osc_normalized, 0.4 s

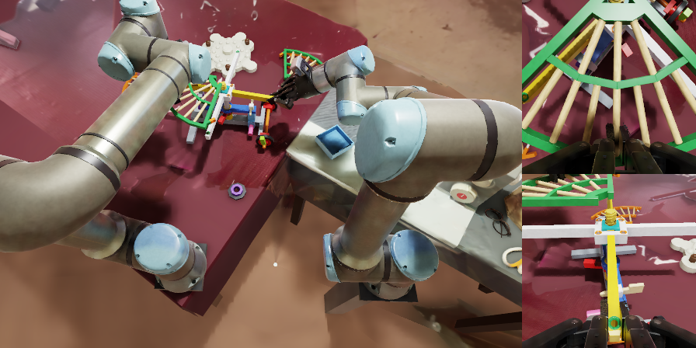R 497 36 184, 16 74 -65, 98 -21 0, 13. L 442 329 239, 2 -1 -100, -83 -55 -1, 8. Camera -198 44 975, 47 3 -88, 3 -100 -1

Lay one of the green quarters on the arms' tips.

[0.000, 0.000, 0.000, 0.000, 0.000, 0.000, 0.99, 0.006, 0.000, -0.050, 0.000, 0.000, 0.000, 1.00]
